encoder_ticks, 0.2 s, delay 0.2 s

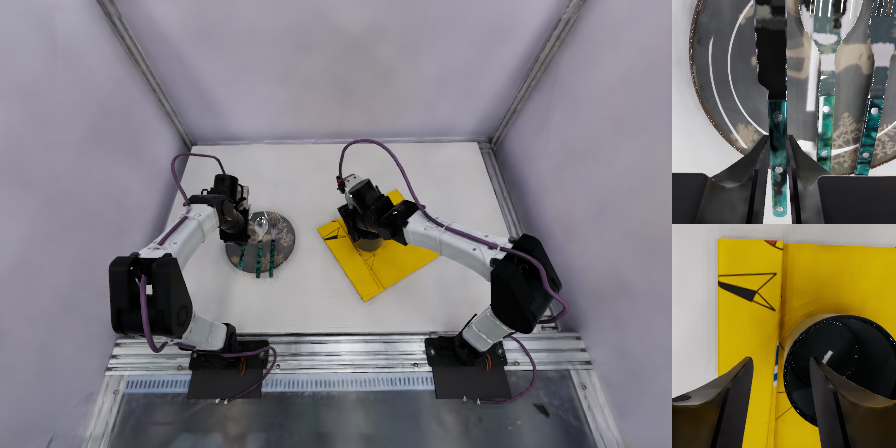R joints 43 94 68 -24 7 8, 316 -33 114, 55 35 -76, 53 -85 0, 41. L joints -3 88 60 -43 -3 -3, 302 298 70, 32 3 -95, 2 -100 -2, 12. Camera -110 14 855, 51 1 -86, -1 -100 -2
2534,3120,2823,1778,2128,2141,41,2014,3049,2728,1563,2014,2012,12

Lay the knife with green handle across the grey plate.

2531,3149,2766,1859,2141,2149,42,2026,3064,2681,1634,2038,2034,0
